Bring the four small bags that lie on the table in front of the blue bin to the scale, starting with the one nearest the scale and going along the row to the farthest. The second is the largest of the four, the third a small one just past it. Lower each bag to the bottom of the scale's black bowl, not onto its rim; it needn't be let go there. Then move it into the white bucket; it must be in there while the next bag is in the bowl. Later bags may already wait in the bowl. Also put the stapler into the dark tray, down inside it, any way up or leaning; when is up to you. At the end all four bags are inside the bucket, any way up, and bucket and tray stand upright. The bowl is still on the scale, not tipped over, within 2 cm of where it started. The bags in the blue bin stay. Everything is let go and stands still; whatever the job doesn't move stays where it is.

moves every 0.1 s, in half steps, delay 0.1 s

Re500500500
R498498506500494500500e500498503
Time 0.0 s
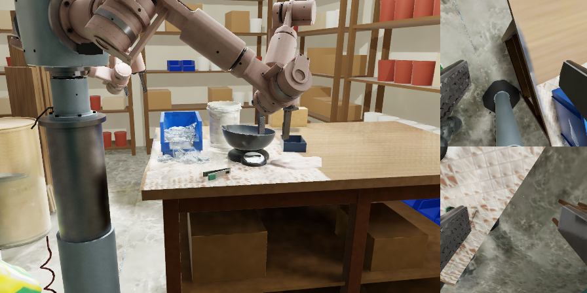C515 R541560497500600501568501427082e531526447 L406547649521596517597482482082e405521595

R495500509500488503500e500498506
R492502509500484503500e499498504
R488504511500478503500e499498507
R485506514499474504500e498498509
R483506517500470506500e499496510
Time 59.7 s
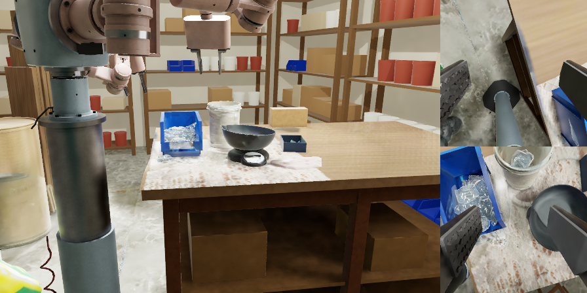C515 R492516563505592539599500487061e524478485 L406547649521596517597482482082e405521595

R479450421498494499500
R483458432500494497500
R491478462
R498496487
R498504496
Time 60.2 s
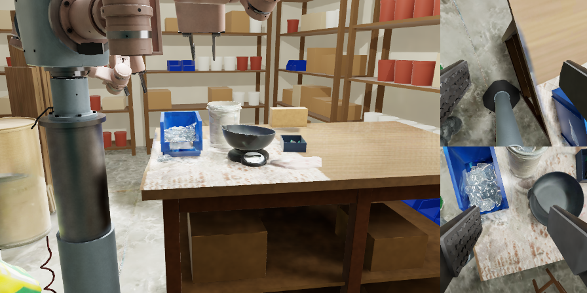C515 R489506550505592540600499490061e527472481 L406547649521596517597482482082e405521595

R498504496
R498504496
R498504496
R498504499
hold
R497520503499502502500e500512503
R490576518496506499500e496540510
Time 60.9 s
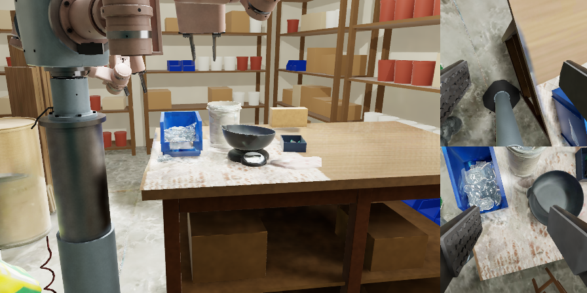C515 R489508549505592539599499490061e527474481 L406547649521596517597482482082e405521595

R475644529493508496500e488574519
R453696526494504495500e479602524
R424728513495498496500e470622522
R395732493497492497500e460626518
R375706473502486501500e454618513
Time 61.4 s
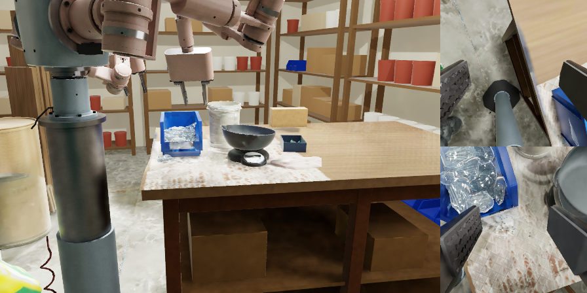C515 R478551555510593536599496485061e523494485 L406547649521596517597482482082e405521595

R364670458503480505500e455604506
R377626455503480508500e460582503
R420574464502486507500e474550499
R465528485500494503500e489520501
R491506498
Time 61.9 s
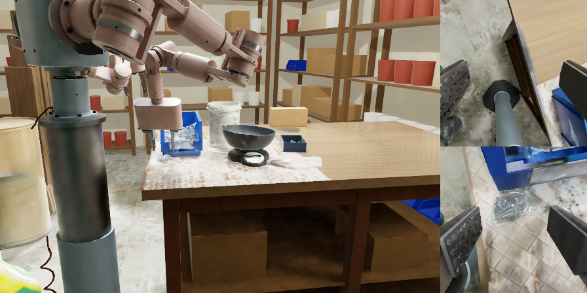C515 R451585546501592538600500498061e514515486 L406547649521596517597482482082e405521595

R497500500
hold
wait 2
R500512500
R500524503
R499530502
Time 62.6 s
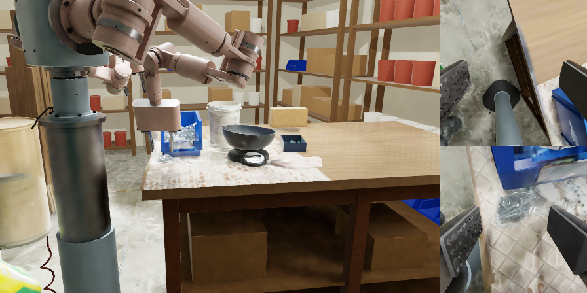C515 R451586547501592539600500498061e513516486 L406547649521596517597482482082e405521595

R500520500
R500518503e502494501
R499522510e502492504
R502524513
R499522513
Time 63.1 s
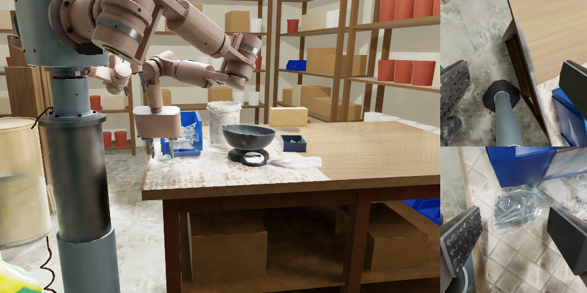C515 R451592548501592539600500498061e513517486 L406547649521596517597482482082e405521595

R499516510
R498510506
R499504504503500500495
R499500502503500500495
R500500500500500500495e502490504
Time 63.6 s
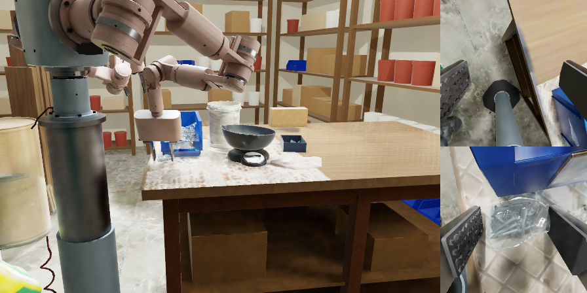C515 R451595551501592539600500498058e512518486 L406547649521596517597482482082e405521595

R500500500500500500495e500490506
R500500500500500500495
R500500500500500500495
R500500500500500500495
R501500498500500500495
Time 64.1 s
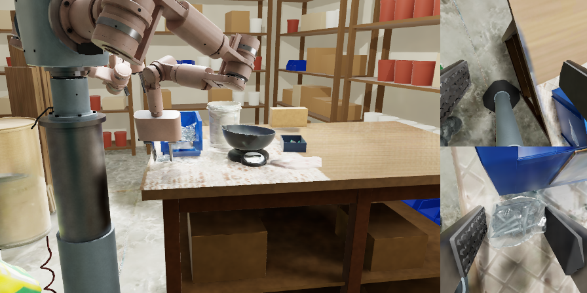C515 R451595550501592539600500498051e512517486 L406547649521596517597482482082e405521595

R500500500500500500495
R500502500500500500495
R500500500500500500495
R500500500500500500495
R500500500500500500495
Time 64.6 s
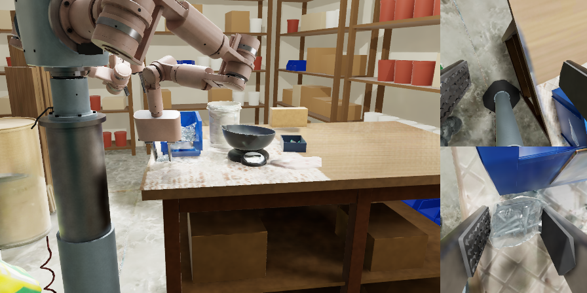C515 R451595550501592539600500498044e512517486 L406547649521596517597482482082e405521595

R500500500500500500495
R500500500500500500495
R500500500500500500495
R500500500500500500495
R500500500500500500495
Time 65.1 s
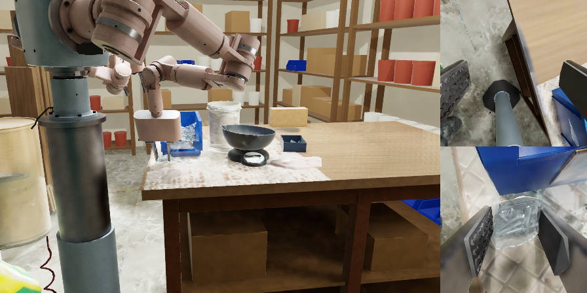C515 R451595550501592539600500498039e512517486 L406547649521596517597482482082e405521595

R500500500500500500507
R500498497
R501494493
R505472486
R507450480
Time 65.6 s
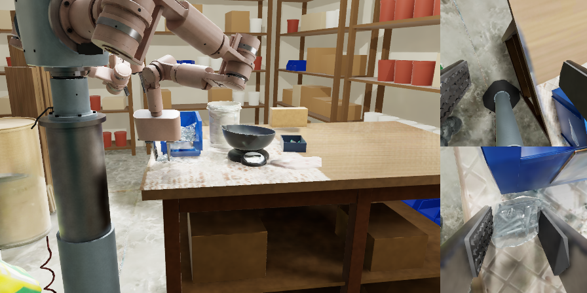C515 R451594549501592540600500498039e513516486 L406547649521596517597482482082e405521595

R516424488
R525408496e527422508
R547412507e539414495
R569422515
R583430520498506499500
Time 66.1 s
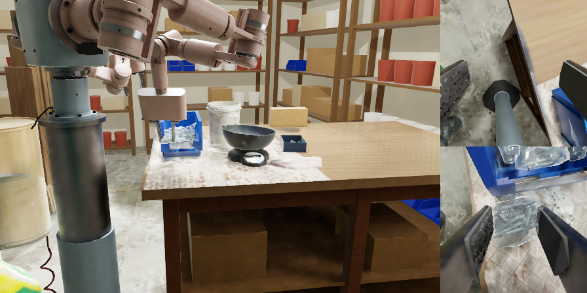C515 R458574547500592539600500499039e520501486 L406547649521596517597482482082e405521595

R585438519497508500500
R586438520500506500500
R589440520500508500500e536440459
R588442518497508500500e530442463
R591440521498506499500
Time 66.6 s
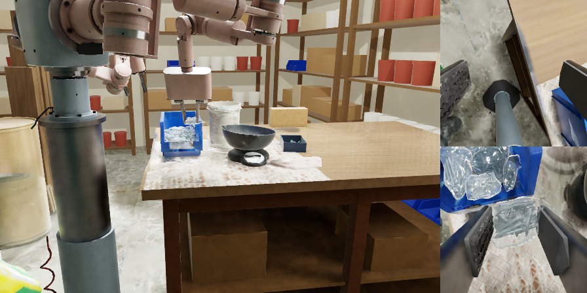C515 R479558552502593537600500494039e530488476 L406547649521596517597482482082e405521595

R588442521500506500500
R586444520499508502500
R576450516499508502500
R565456514
R536476508
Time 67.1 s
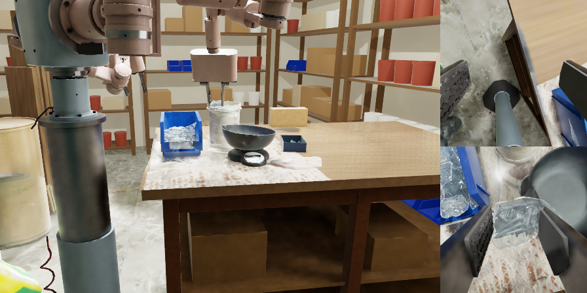C515 R501544557504593536600500490039e534479469 L406547649521596517597482482082e405521595

R511492502
hold
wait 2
R511518509499502502500e500512500
R543568524500504503500e503544497
R580626533500506506500e505578486
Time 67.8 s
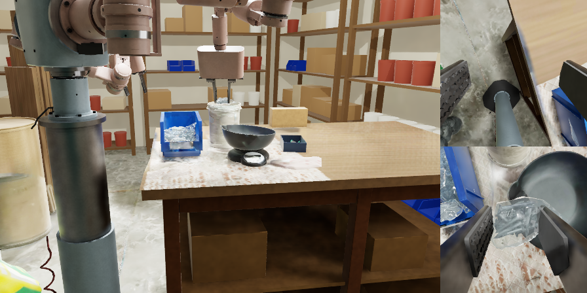C515 R505545559503593536599501489039e535480468 L406547649521596517597482482082e405521595

R603668519497506503500e502596480
R605674496494508498500e497590479
R568626483494506498500e498562485
R528556487e498526493
R505512497
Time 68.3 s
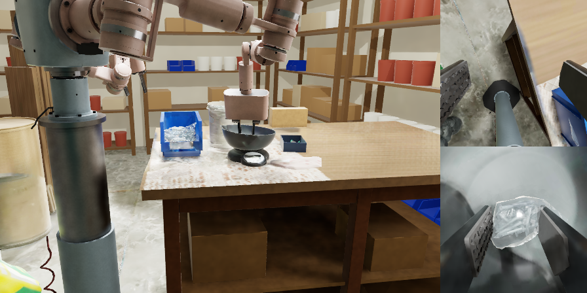C515 R527580561505594533599500484039e535498464 L406547649521596517597482482082e405521595

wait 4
R500504500
R500506500
R500504500
hold
R500504500
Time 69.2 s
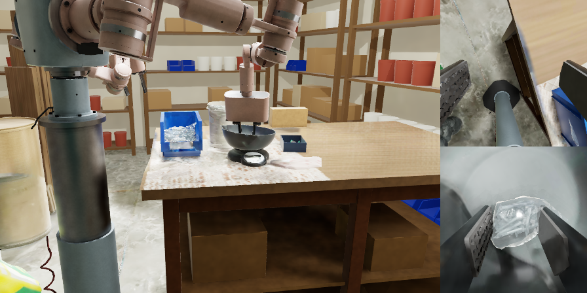C515 R527581561505594534599500485039e535499464 L406547649521596517597482482082e405521595

R500506500
R500506500
R500504500
R500504500
R500506500
R500506500
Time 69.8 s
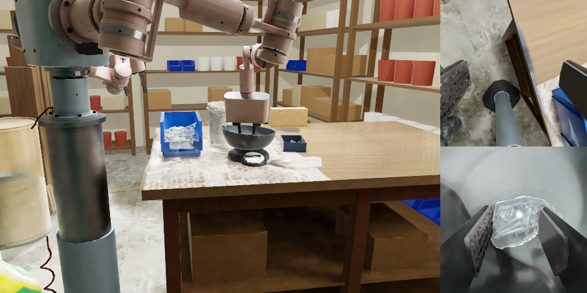C515 R527582561505594534599500485039e535499464 L406547649521596517597482482082e405521595

R500500500
R500500500
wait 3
R494478510
R489454522
R482428535
R479410545503502500500
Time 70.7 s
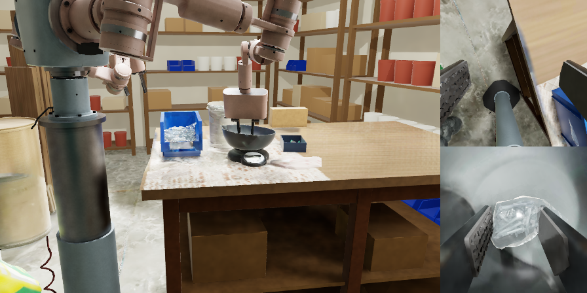C515 R526577564505594534599500485039e533497468 L406547649521596517597482482082e405521595

R472406556504504498500
R469412563
R462420570503502500500
R461428575504504501500
R458434578
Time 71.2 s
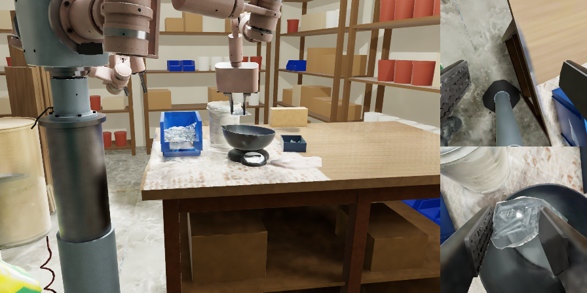C515 R518555579507593535598500481039e526485482 L406547649521596517597482482082e405521595

R455436578504502498500
R453436581
R454440579503502500500
R458448572
R460454563503502500500
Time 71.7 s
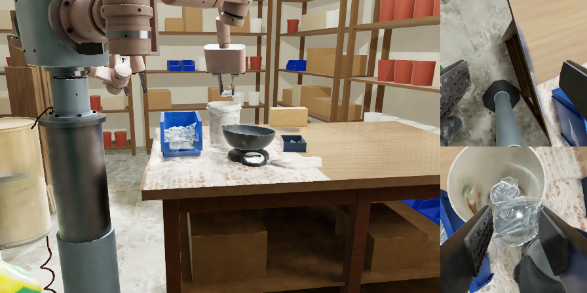C515 R508540599508592537598501479039e510475498 L406547649521596517597482482082e405521595

R475474534
R488490511
hold
hold
R504540514e489520509
R509630535e468566525
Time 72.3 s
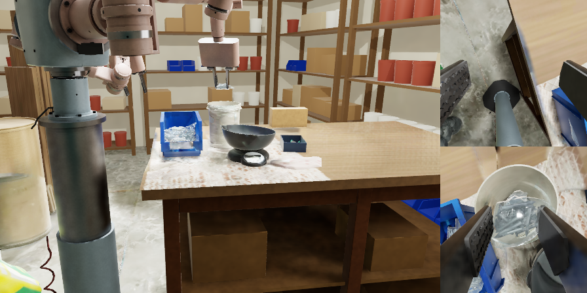C515 R504536605508592539598501478039e500473505 L406547649521596517597482482082e405521595

R505706534e449602530
R495680514e459586520
R492590501e476542509
R496520499
hold
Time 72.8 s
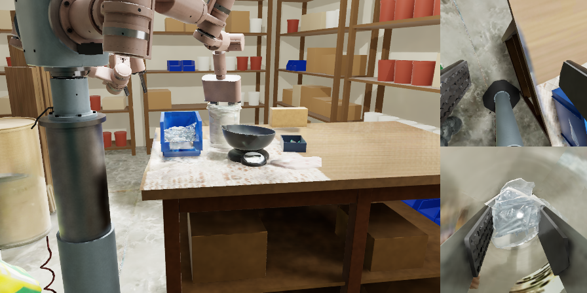C515 R507570610508592538597500477039e492488509 L406547649521596517597482482082e405521595

hold
hold
R500498500500500500514
R500498500500500500509
hold
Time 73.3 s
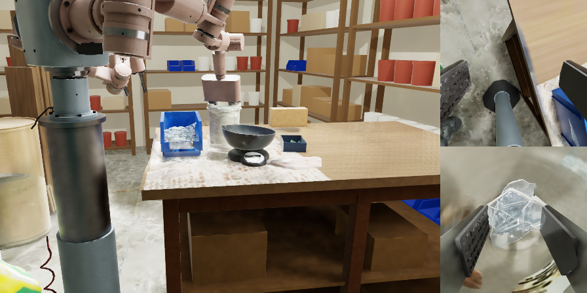C515 R506569610508592538597500478050e492487509 L406547649521596517597482482082e405521595

hold
hold
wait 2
R500472497
R500444497
R501410493
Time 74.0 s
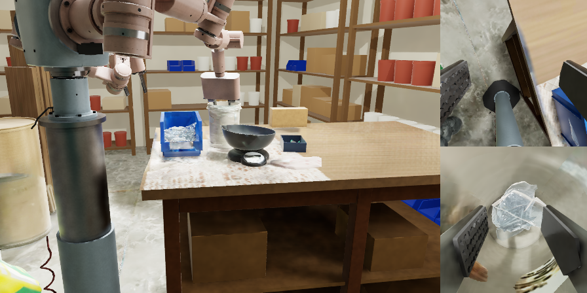C515 R506566610508592538598500478049e494486508 L406547649521596517597482482082e405521595

R499392486
R500384476501500498534
R498388466501500498534
R499402465500500497512
R501418469
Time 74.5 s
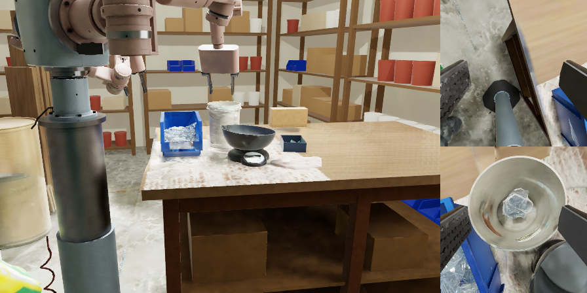C515 R504539604508592538597501478082e501474504 L406547649521596517597482482082e405521595

R499454483
R501484496
R501498498
R503500500
hold
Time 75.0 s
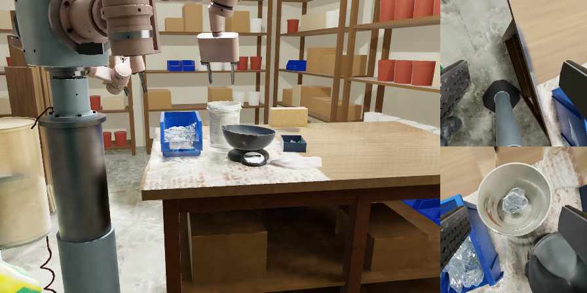C515 R504531601509592538597500478082e504469502 L406547649521596517597482482082e405521595

hold
hold
hold
hold
hold
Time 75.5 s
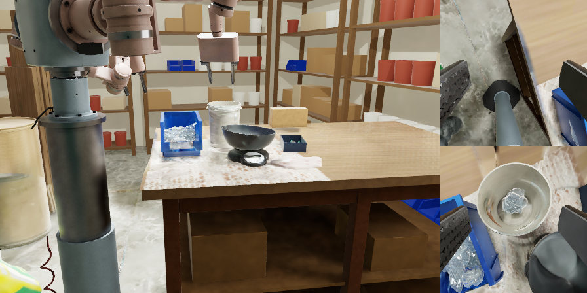C515 R504531601509592538597500478082e504469502 L406547649521596517597482482082e405521595

hold
hold
hold
hold
hold
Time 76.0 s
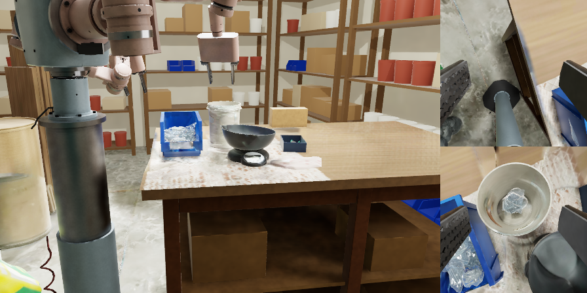C515 R504531601509592538597500478082e504469502 L406547649521596517597482482082e405521595

done
